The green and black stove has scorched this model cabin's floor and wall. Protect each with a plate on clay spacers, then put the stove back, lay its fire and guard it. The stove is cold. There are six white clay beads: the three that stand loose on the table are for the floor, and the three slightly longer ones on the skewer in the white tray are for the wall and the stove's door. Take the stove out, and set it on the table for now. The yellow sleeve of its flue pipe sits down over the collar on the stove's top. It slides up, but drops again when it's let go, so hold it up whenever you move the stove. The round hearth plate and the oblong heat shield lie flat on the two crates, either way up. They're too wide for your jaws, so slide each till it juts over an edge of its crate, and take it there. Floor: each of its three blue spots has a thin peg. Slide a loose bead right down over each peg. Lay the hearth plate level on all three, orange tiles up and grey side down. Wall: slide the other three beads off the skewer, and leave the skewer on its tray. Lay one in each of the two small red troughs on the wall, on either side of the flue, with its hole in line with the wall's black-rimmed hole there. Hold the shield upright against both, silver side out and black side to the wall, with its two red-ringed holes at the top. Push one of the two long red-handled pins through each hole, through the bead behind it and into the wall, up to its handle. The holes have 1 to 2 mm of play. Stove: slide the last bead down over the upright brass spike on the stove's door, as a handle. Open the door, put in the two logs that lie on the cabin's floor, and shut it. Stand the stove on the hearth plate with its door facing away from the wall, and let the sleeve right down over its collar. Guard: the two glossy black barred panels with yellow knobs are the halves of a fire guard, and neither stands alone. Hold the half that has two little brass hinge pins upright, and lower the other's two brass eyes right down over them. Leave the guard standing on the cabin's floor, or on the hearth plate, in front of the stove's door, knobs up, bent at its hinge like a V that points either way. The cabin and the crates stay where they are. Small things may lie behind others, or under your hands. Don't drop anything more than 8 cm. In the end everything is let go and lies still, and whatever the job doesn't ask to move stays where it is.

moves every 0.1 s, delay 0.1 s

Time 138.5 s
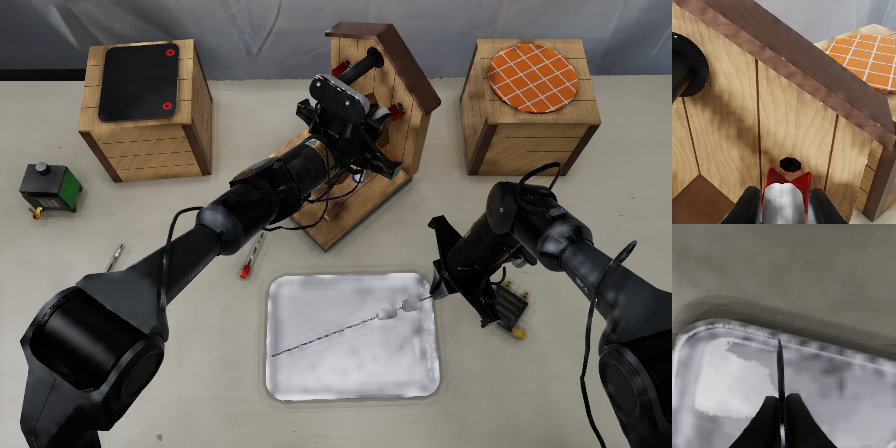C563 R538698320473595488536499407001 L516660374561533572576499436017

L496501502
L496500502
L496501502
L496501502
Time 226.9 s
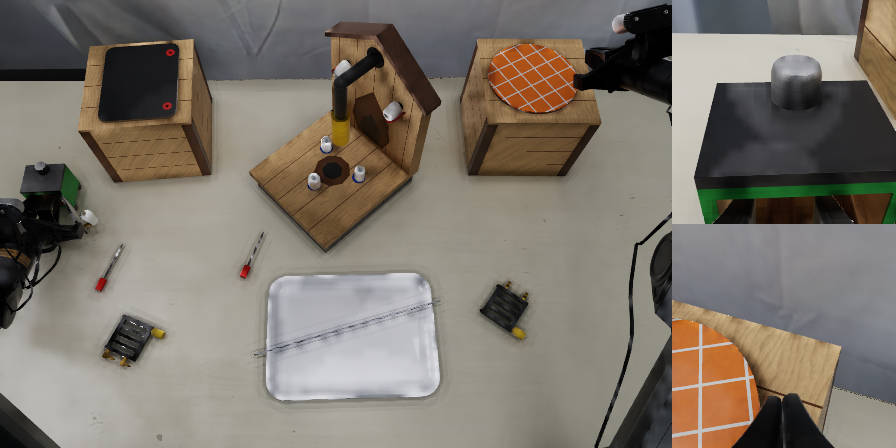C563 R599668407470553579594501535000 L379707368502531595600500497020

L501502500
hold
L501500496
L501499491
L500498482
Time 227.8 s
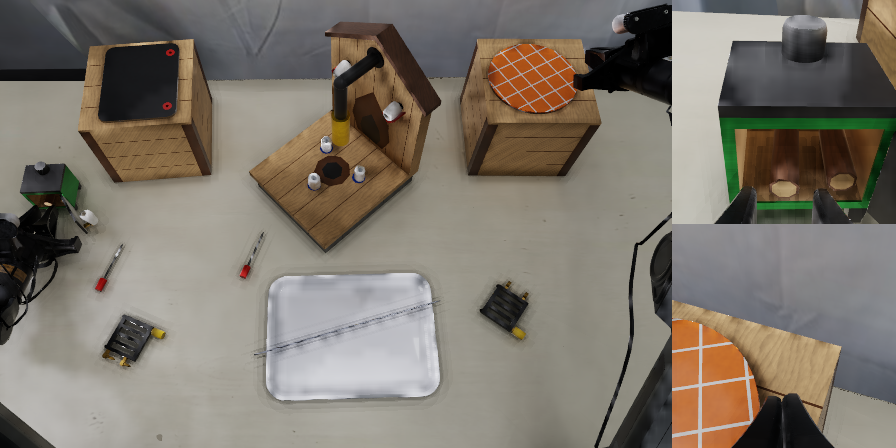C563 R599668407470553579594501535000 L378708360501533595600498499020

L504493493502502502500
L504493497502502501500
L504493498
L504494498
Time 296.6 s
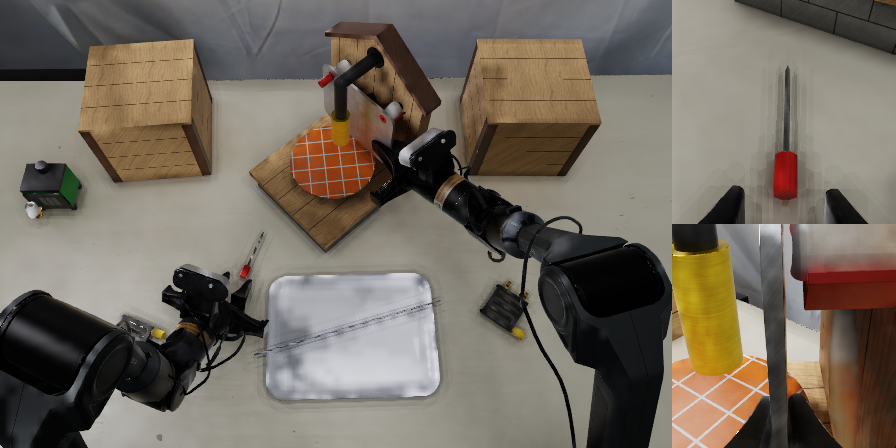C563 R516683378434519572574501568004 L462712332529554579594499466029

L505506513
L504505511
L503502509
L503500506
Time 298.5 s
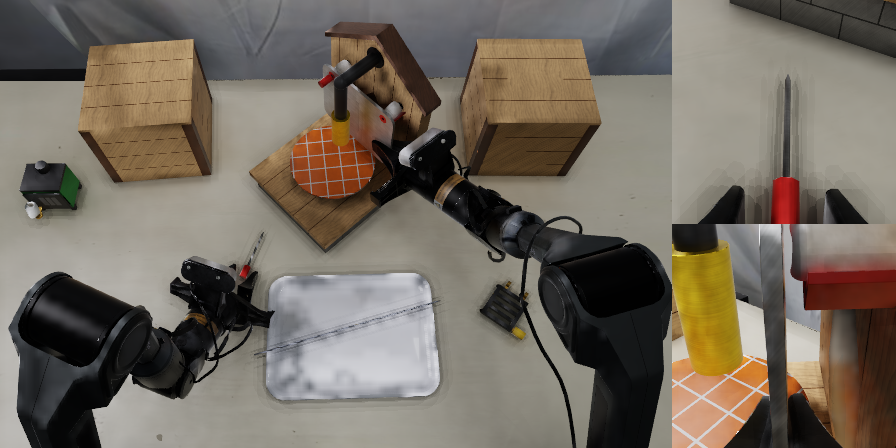C563 R516683378434519572574501568004 L463714335529553580594499466016

L501501503500500500484
L501501503500500501490
L501501503500500501490
L501501503500500500490
L500489500
L500477498
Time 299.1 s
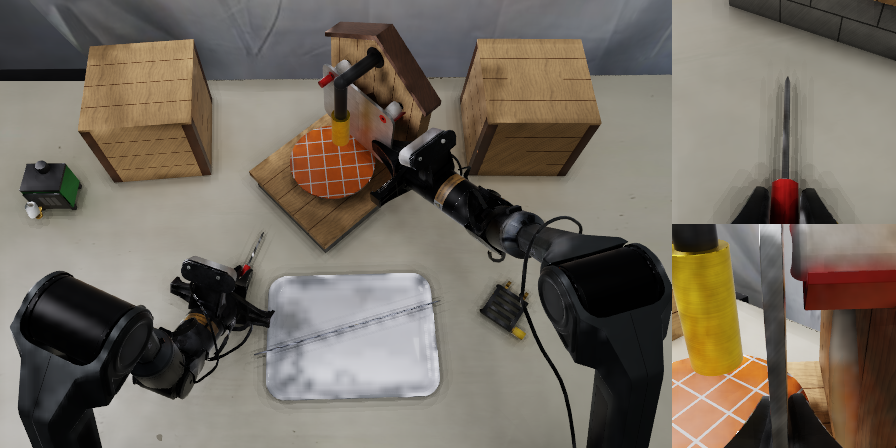C563 R516683378434519572574501568004 L463713336529553580594499466010

L508461497502502505490
L515453497503505510490
L529451499500508514490
L540449504497509514490
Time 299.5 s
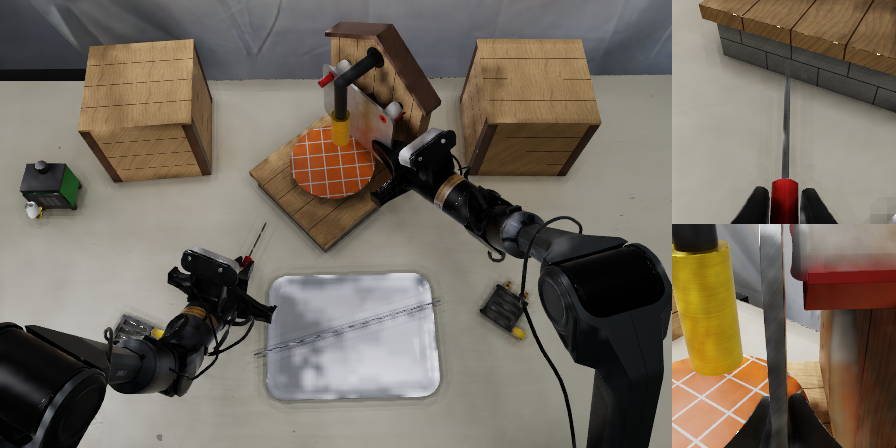C563 R516683378434519572574501568004 L467699335529553580592508462010

L549453508490512508490
L553458509484514501490
L552462514484516494490
L551462517487518491490
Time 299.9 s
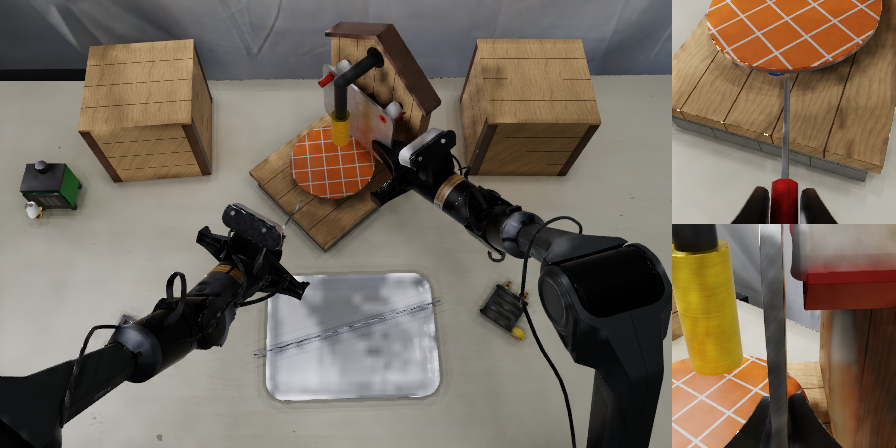C563 R516683378434519572574501568004 L483685340536563569585507448010

L543462525493518488490
L538464529497518487490
L532464532501517486490
L527464533504515486490
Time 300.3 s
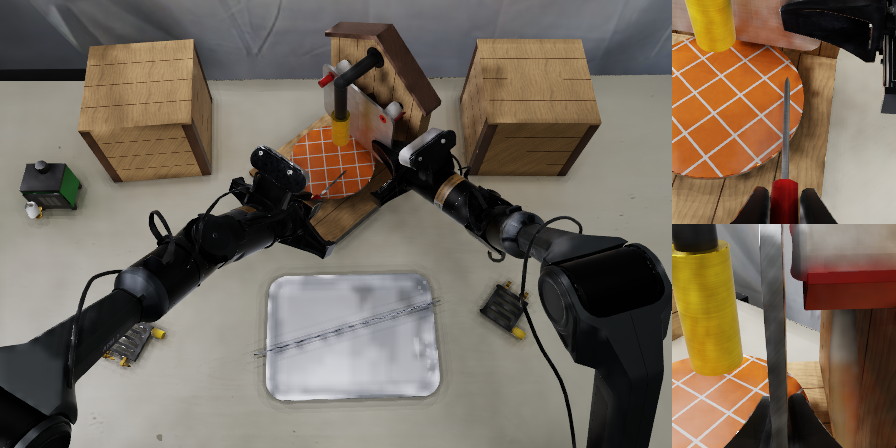C563 R516683378434519572574501568004 L494674350554561558576495435010

L520471525505512489490
L516476518505509491490
L512484509503506494490
L510488503502505496490
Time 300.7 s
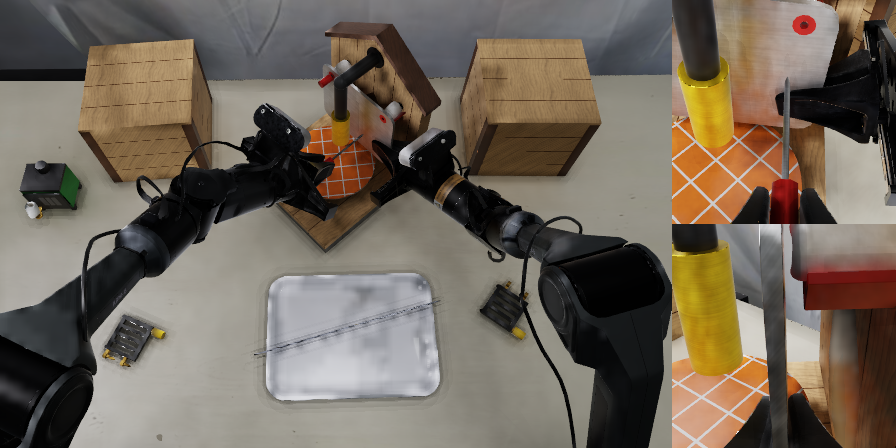C563 R516683378434519572574501568004 L497668359563554556570493429010

L508491499501504497490
L508492498500503497490
L507492499500503497490
L507492499500503497490
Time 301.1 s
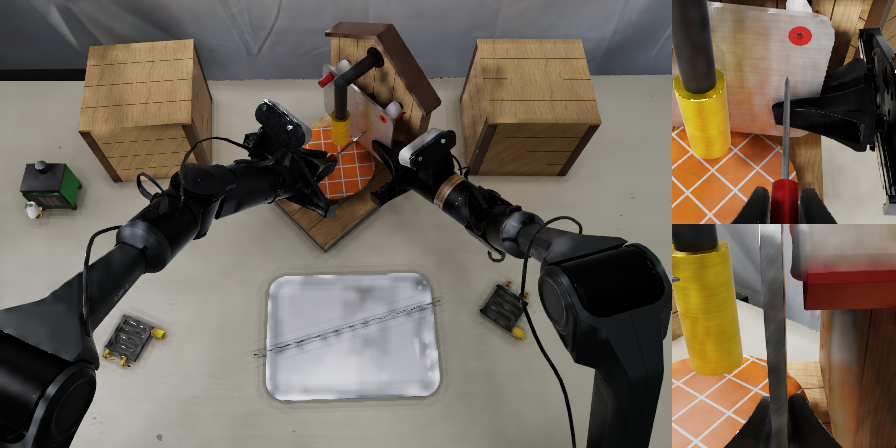C563 R516683378434519572574501568004 L498668359563554556569492428010

L507492498501503497490
L507492498501503498490
L507492498500503498490
L507492498500502497490
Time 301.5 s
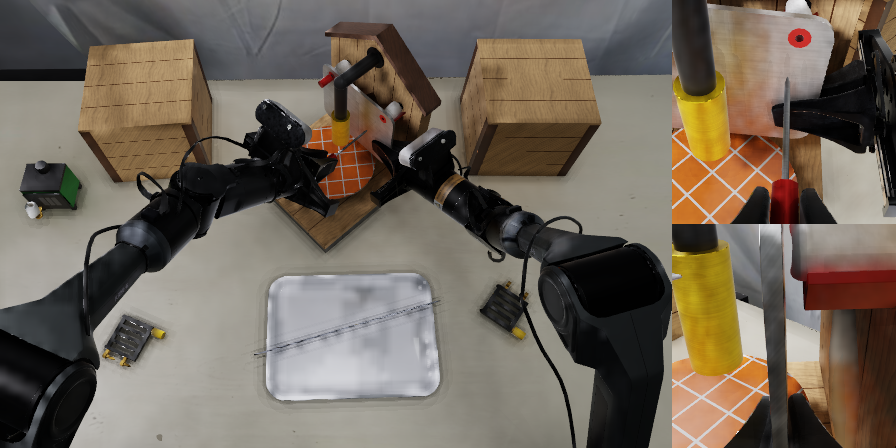C563 R516683378434519572574501568004 L498668359564554556569492428010

L507492498500502497490
L507492498501503498490
L506492499501503498490
L506492499501503498490
L509492501501503497490
L512492503501503497490
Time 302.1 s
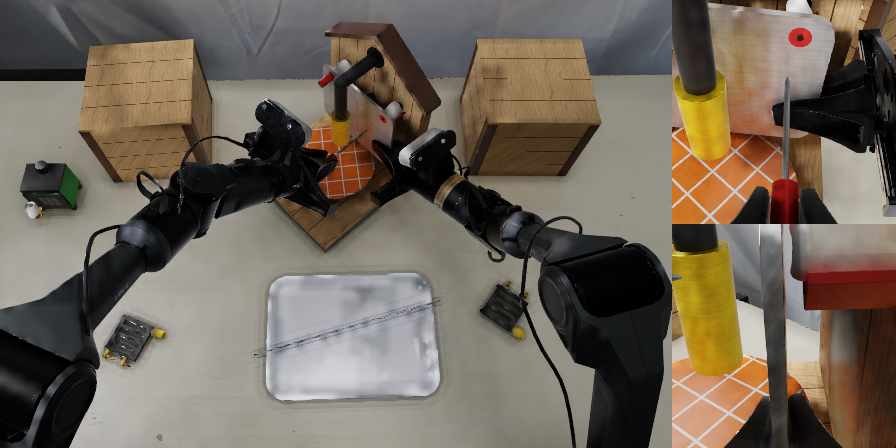C563 R516683378434519572574501568004 L498668359563554556569492428010

L514492505500503498490
L515491506500502498490
L513492503500502498490
L511493499501503498490
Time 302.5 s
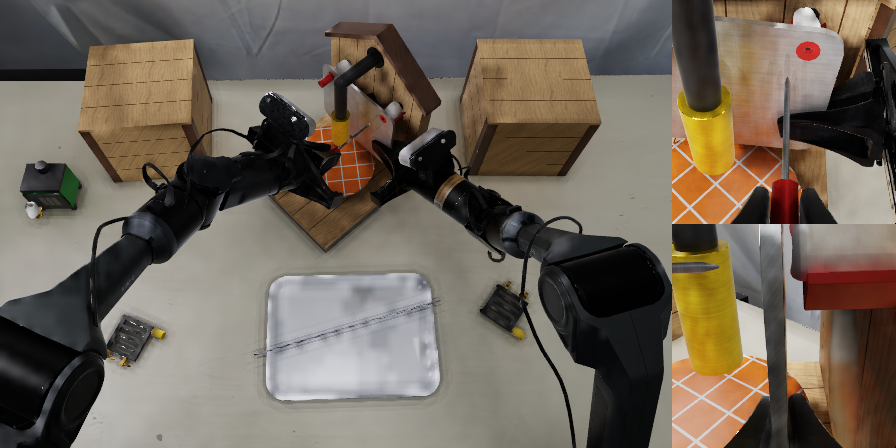C563 R516683378434519572574501568004 L499667362564554556570492429010

L509493498501503498490
L508493498501503498490
L508493498501502498490
L507493498501502498490
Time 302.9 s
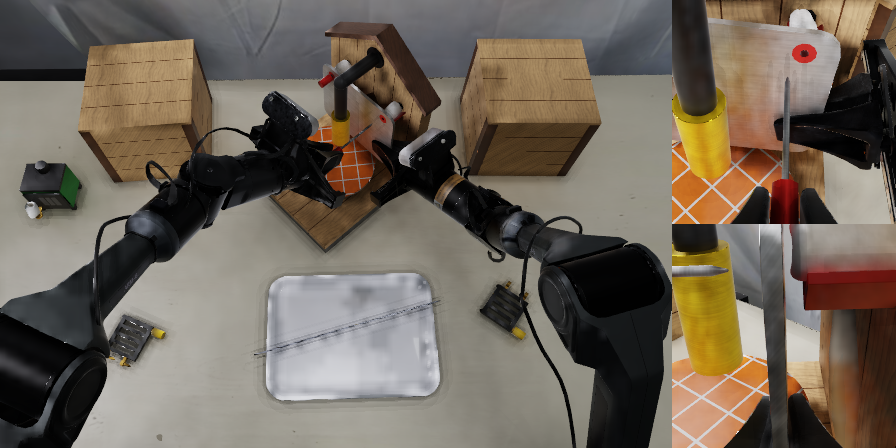C563 R516683378434519572574501567004 L500668362564554555569492428010

L508493498501502498490
L508493498500503497490
L508493498500503497490
L507493498500503498490
L507492499501502498490
L507492498501502498490
L507492498501502498490
L507492498501502498490
L507492498501503498490
L507492498501503498490
L507492498501503498490
L507492498501502498490
L509490498501503497490
L511488498501503496490
L513487498501504496490
L515486497501505496490
L514488496501505496490
L512490496501504497490
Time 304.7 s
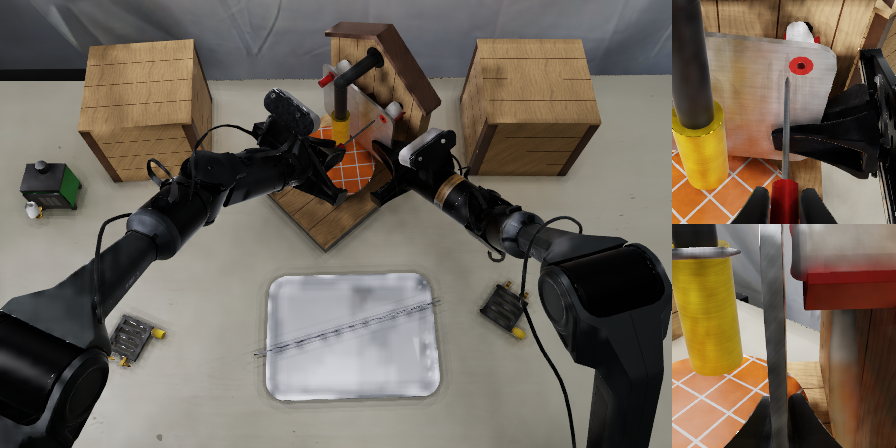C563 R516683378434519572574501567004 L501666362565552555568492428010

L511491496500504497490
L510492496500503497490
L510492496500503497490
L509492496500503498490
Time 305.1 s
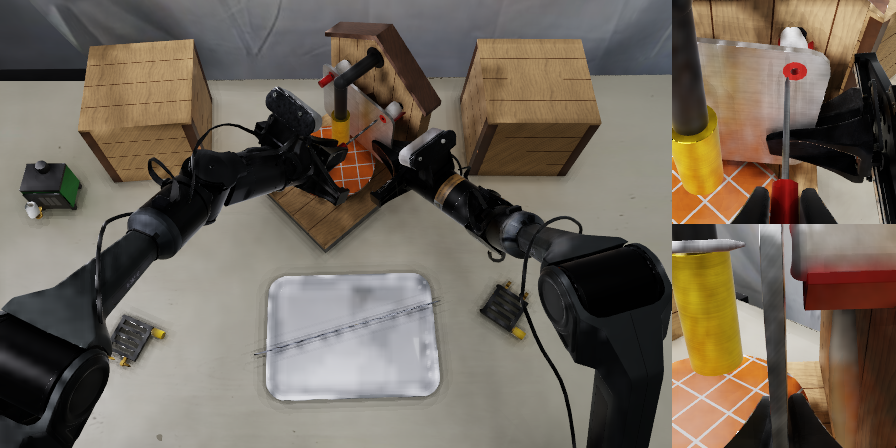C563 R516683378434519572574501567004 L501666362565552555568491427010

L509492496500503498490
L509492496501503498490
L509492496501504498490
L509492497501504498490
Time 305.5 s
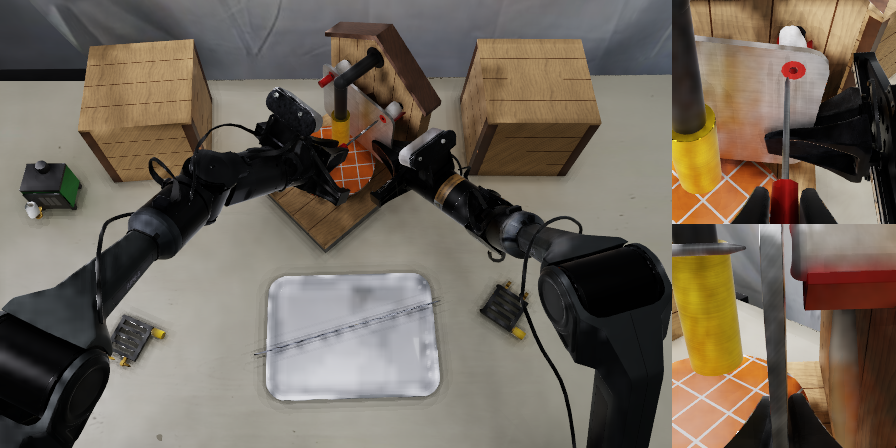C563 R516683378434519572574501567004 L502666362565552555568491427010

L508492497501503498490
L508492497501503498490
L508492497501503498490
L508492497501503498490
L508492497501503498490
L508493497500503498490
L506495497500502498490
L503497498
L502499499
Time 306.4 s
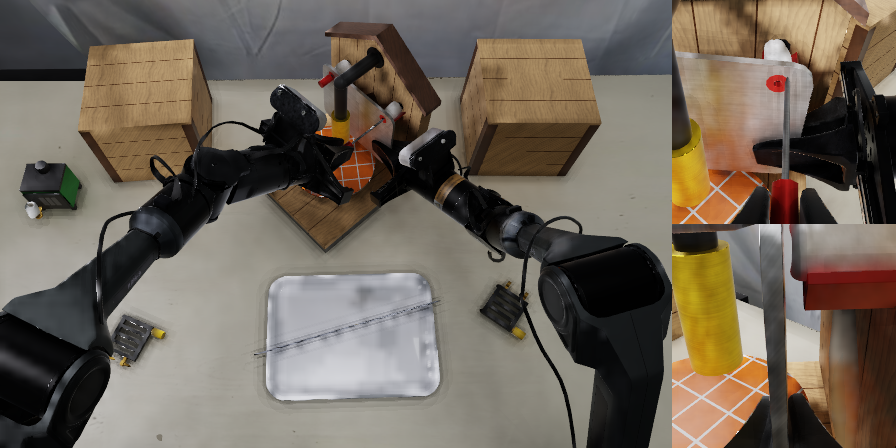C563 R516683378434519572574501567004 L503664362567551554567491426010

hold
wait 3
L499501499
L498504500500500501490
L496506501499499502490
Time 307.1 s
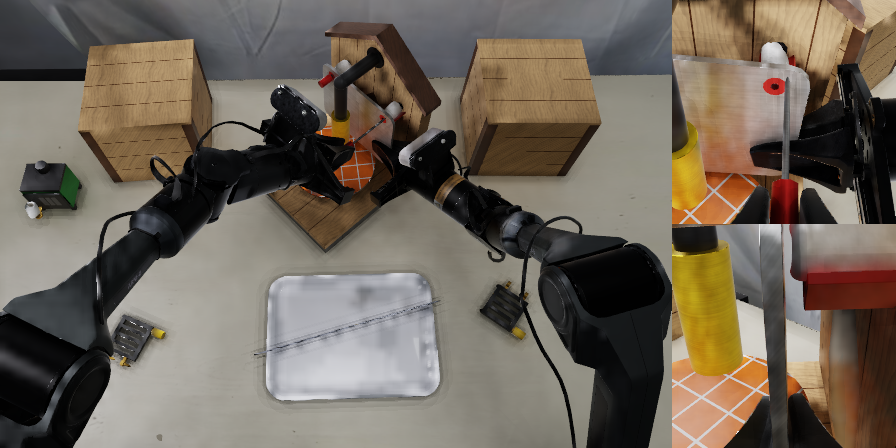C563 R516683378434519572574501567004 L504664361568550554566491426010

L494508501
L494507501
L495506501
L495506501
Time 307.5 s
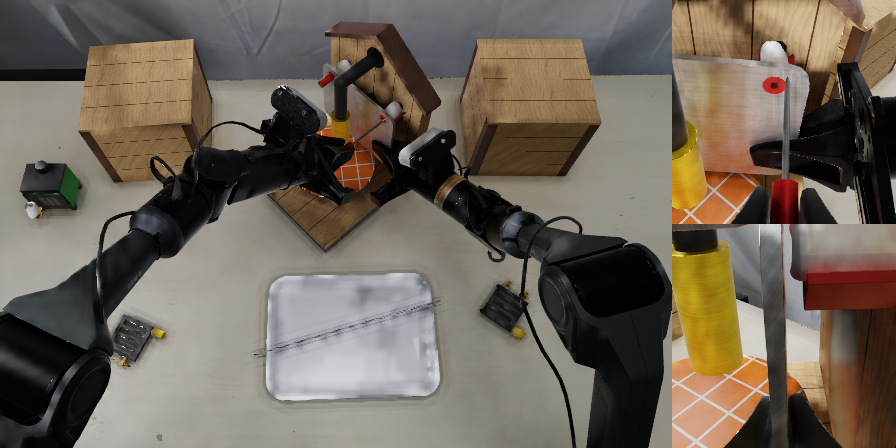C563 R516683378434519572574501567004 L504664361567551553566491425010

L495506501
L495506501
L496506501
L496506501
L496506500
L496505500
L497505500
L497504501
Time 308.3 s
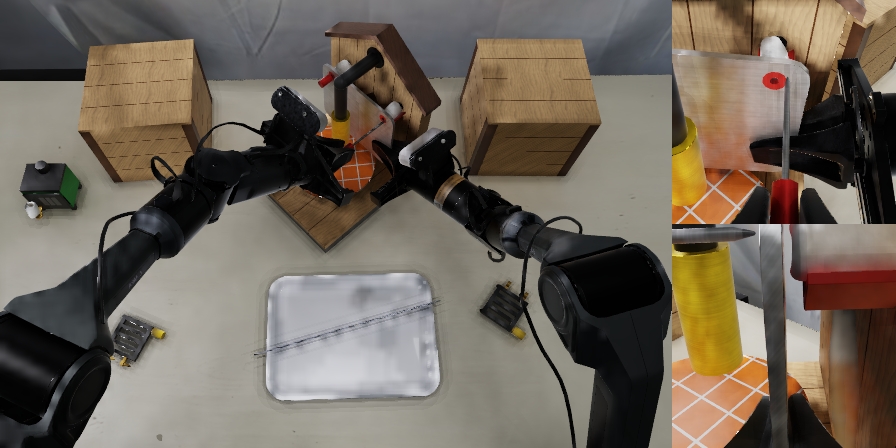C563 R516683378434519572574501567004 L504665361567551553566491425010

L497504501
L497504501
L497503501
L497503501
L497504501
L497503501
L497503501
L497503501
L497503501
L497503501
L497503501
L497503501
L498503500
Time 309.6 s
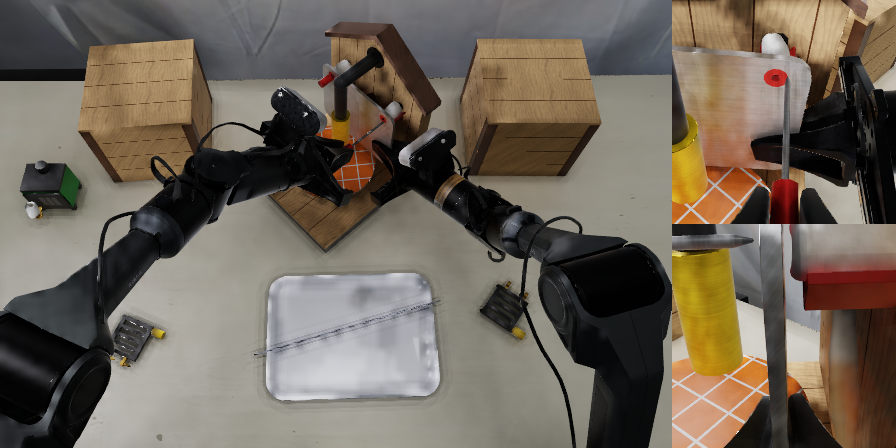C563 R516683378434519572574501567004 L503665361567552553566491426010

L499502500
hold
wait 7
L498500499
L496501498
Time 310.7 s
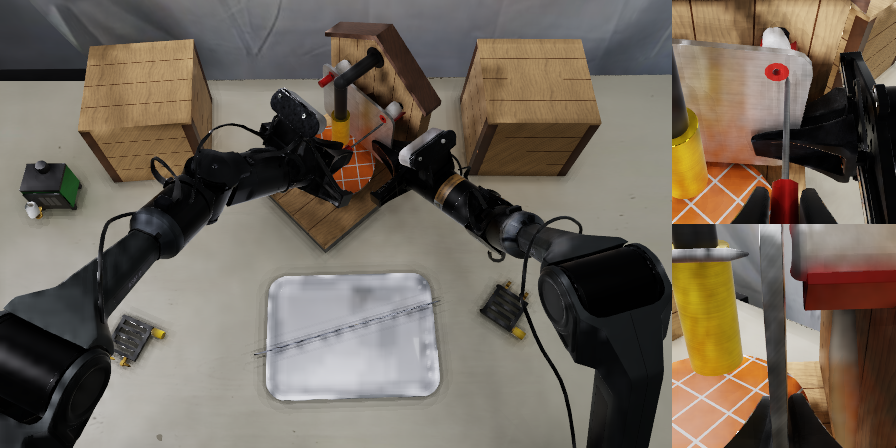C563 R516683378434519572574501567004 L503666361567552553566490426010

L496500498
L497498499
L500495501
L501494503
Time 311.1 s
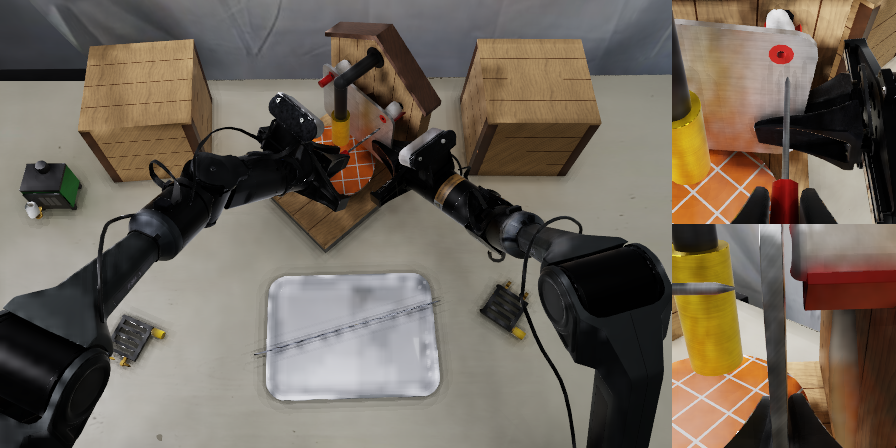C563 R516683378434519572574501567004 L502668361566553552566491426010

L503493504
L504493504
L503493504
L502494504
L501495503
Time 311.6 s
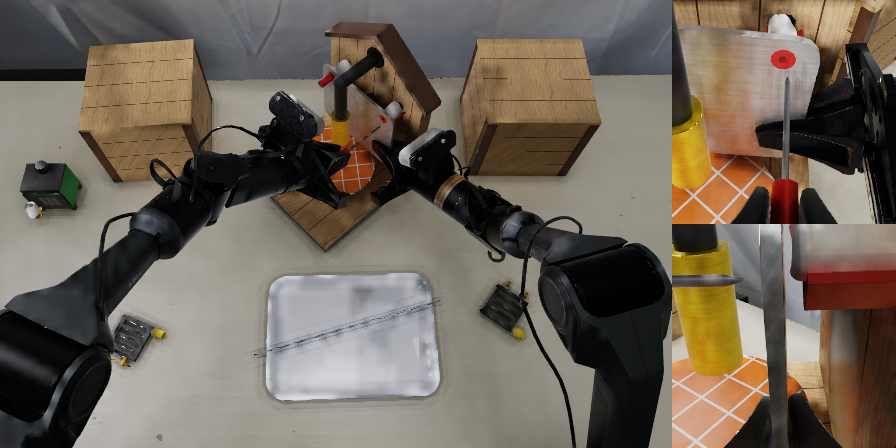C563 R516683378434519572574501567004 L502667361566553553567490426010

L501495503
L501494503
L501494502
L501494502
L501494502
L501494502
L501494502
L501494502
L501494502
L501495502
L501496502
L500498501
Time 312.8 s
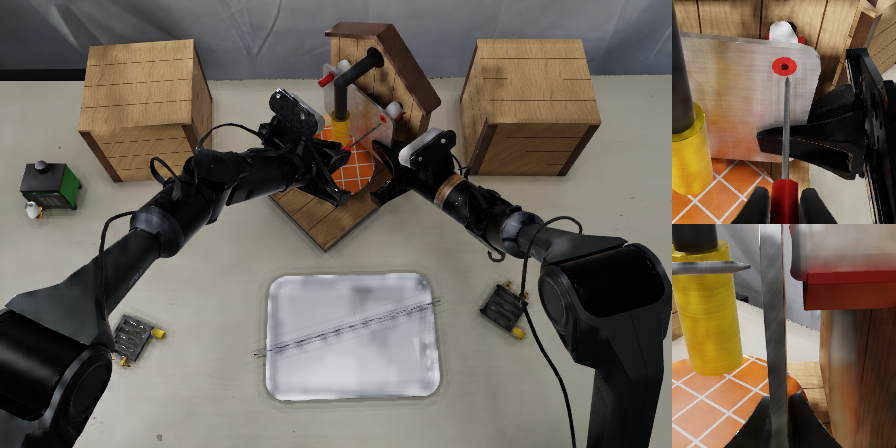C563 R516683378434519572574501567004 L502666362567552553567490426010

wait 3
L501499500
L501499501
L502498502
L502499502
L503500503
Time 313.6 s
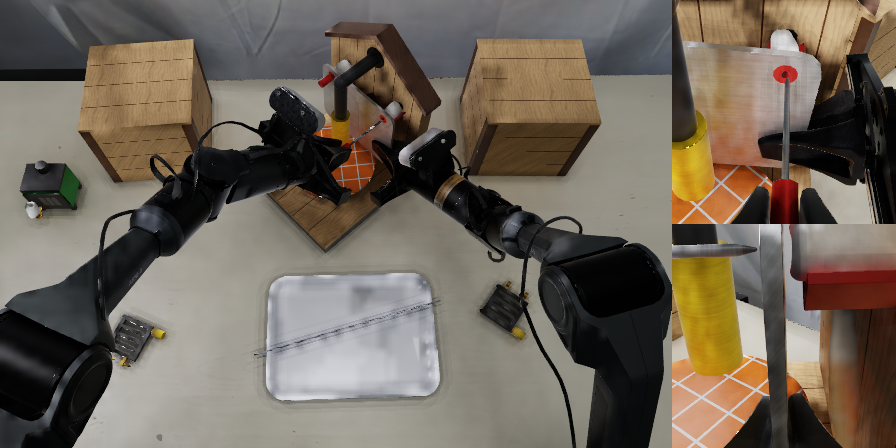C563 R516683378434519572574501567004 L503665362567552554567491426010

L504501503
L505501502
L505501502
L506501502
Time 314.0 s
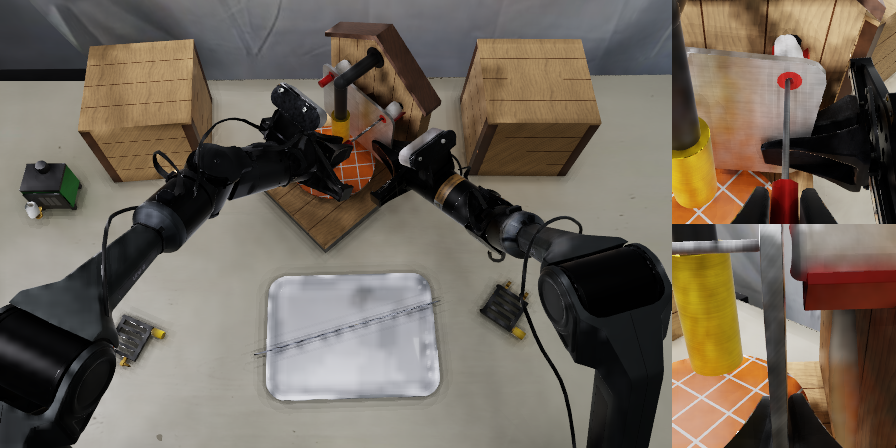C563 R516683378434519572574501567004 L503666364566552554567491426010

L506501502
L504500501
L503500500
L502500499
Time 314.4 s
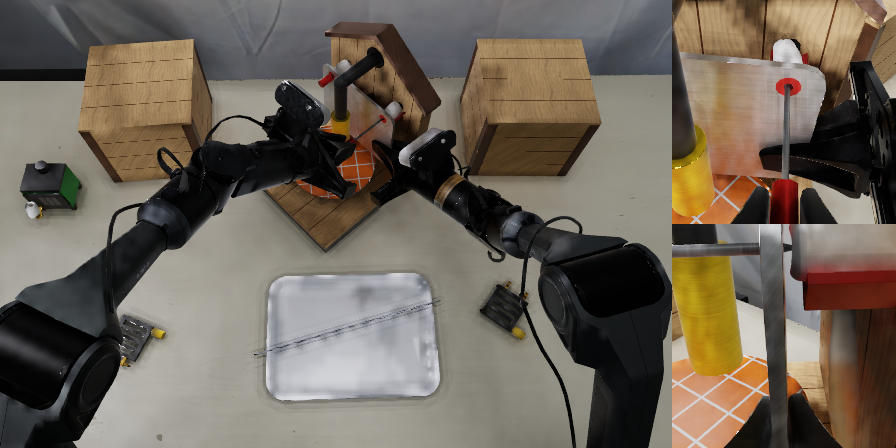C563 R516683378434519572574501567004 L504666364567552553567490426010

L502501499
L502501499
L503501499
L502501499
L502501499
L502501499
L502501500
L502501499
L502500500
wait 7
L503501502
L506501504
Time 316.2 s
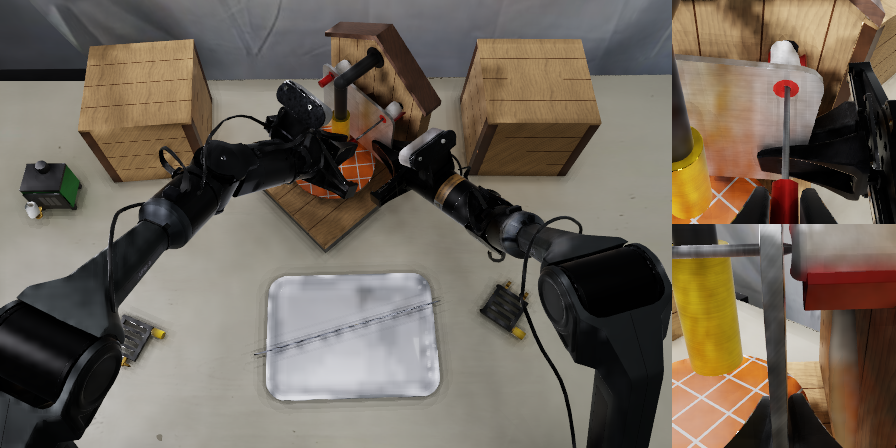C563 R516683378434519572574501567004 L505666364567552553567490426010

L507500506
L508500506
L508500506
L508501506
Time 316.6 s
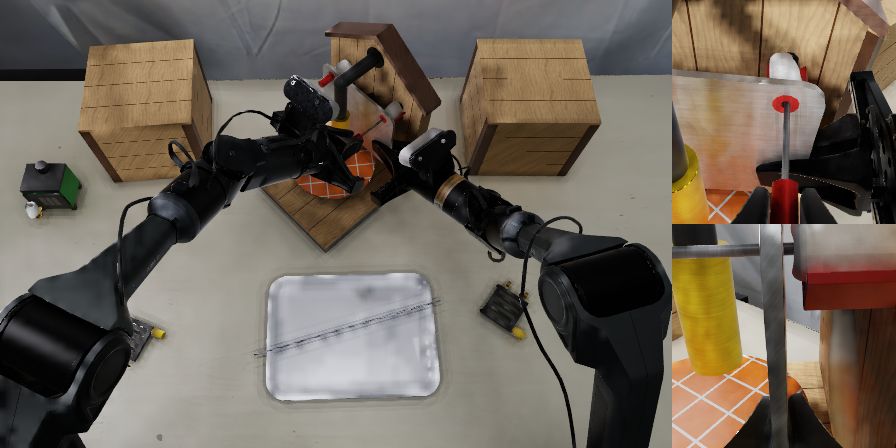C563 R516683378434519572574501567004 L507666367567552553567491426010

L507501506
L507501506
L508501506
L508501506
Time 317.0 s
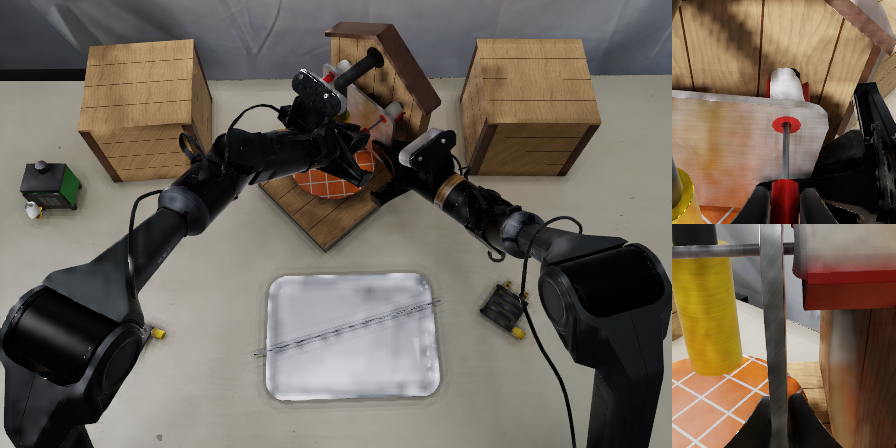C563 R516683378434519572574501567004 L510666369567552553567491426010

L505501504
L502502501
hold
hold
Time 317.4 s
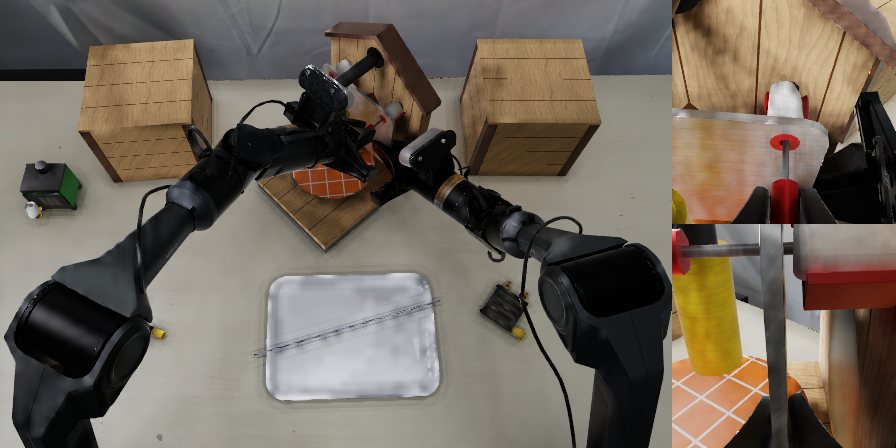C563 R516683378434519572574501567004 L511666370567552553567491426010

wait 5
L503501503
L506501505
L509501508
L509501508
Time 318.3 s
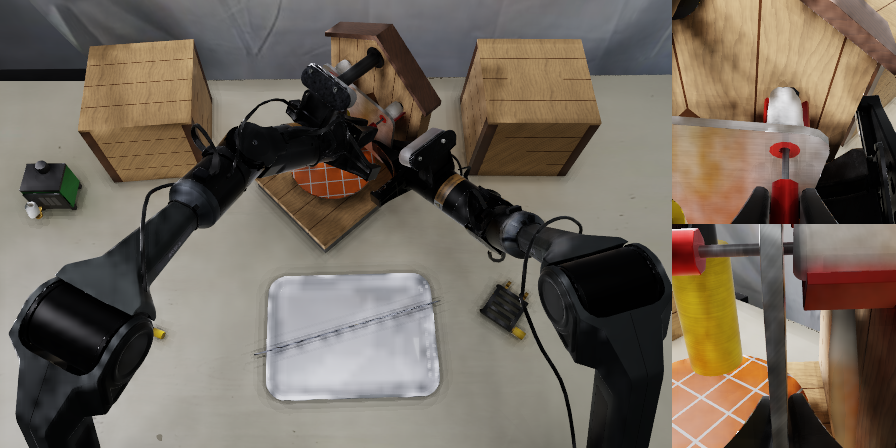C563 R516683378434519572574501567004 L513666372567552554567491426010

R501500500 L508502507
R501500501 L507502506
L505502505
L505502504
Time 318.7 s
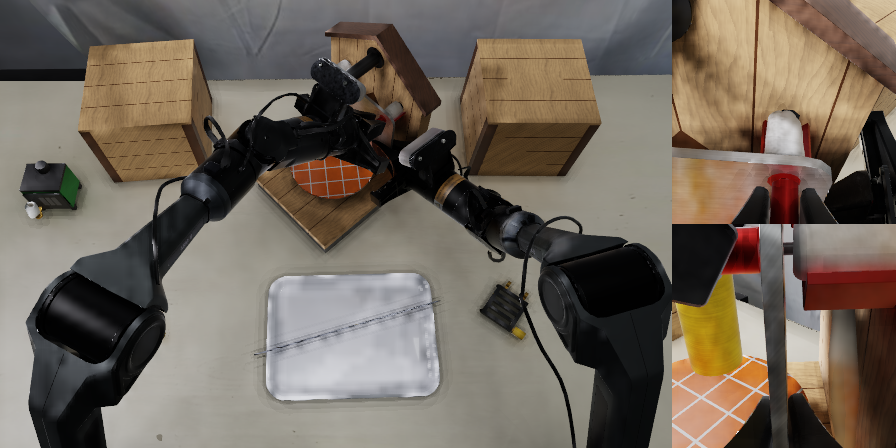C563 R516683378434519572574501567004 L515666374567552554567491426010

L503502503
L503502502
L502502502
L502502502
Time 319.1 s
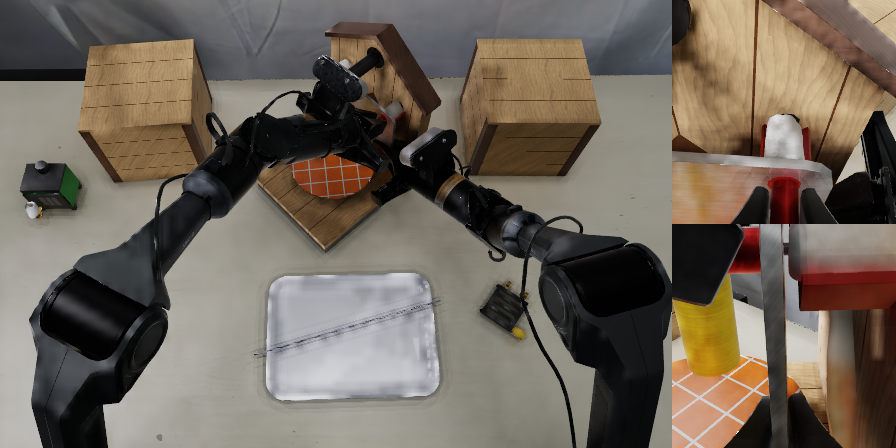C563 R516683378434519572574500567004 L515666374567553553566491426010

L502502502
L502502502
L503502502
L502502502
L502502502
L502502502
L502502502
L502502502
L502502502
L502502502
L502502502
R500500500500500500514 L502502502
R500500500500500500514 L502502502
R500500500500500500510 L502502501
L501502501
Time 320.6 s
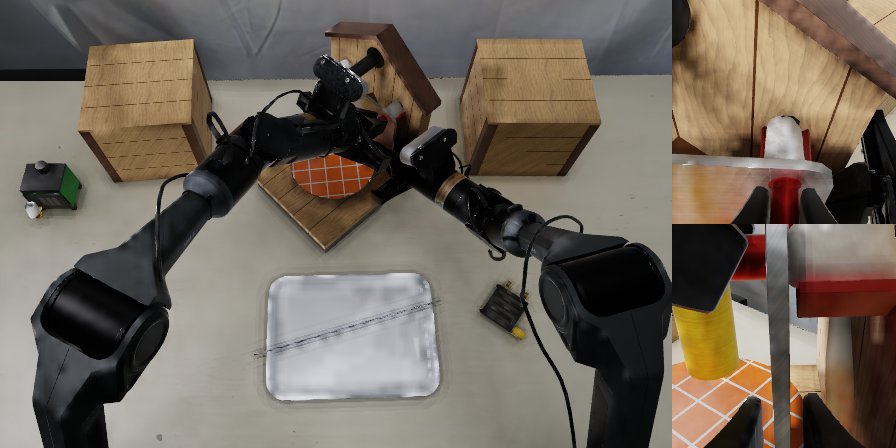C563 R516683378434518572574500568016 L516666374567552553566491426010

L502502501
L502502501
L501502501500499500514
L501502501500499500514
L501502501500499500511
L500498502
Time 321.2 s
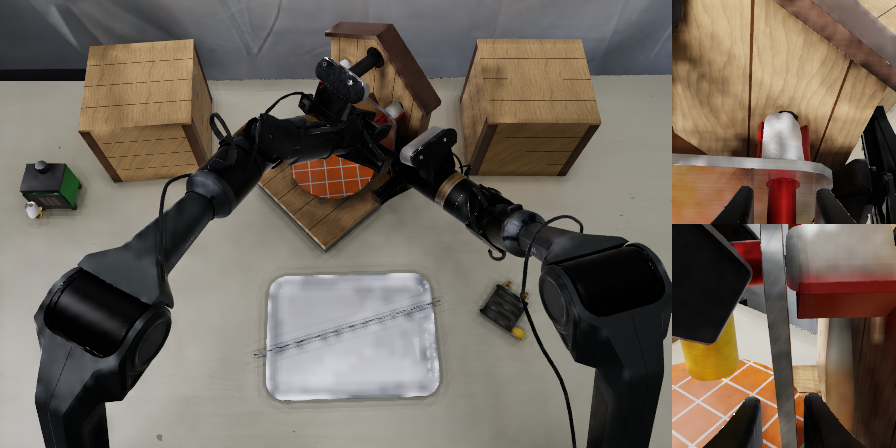C563 R516683378434518572574500568016 L516667374566553552566490426023

L499496502
L499496501
L499496501
L499496501
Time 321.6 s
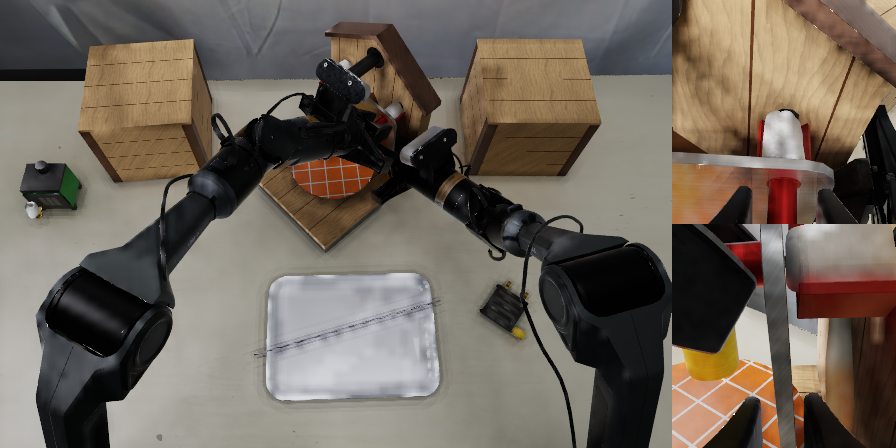C563 R516683378434518572574500568016 L516667374566553553567490426023

L499496501
L499496501
L499497501
R506500493 L493497495
R511499487 L487497489
R516496482 L480496484
R518492480 L476494483
R515489477500499499500 L469495486501496501500
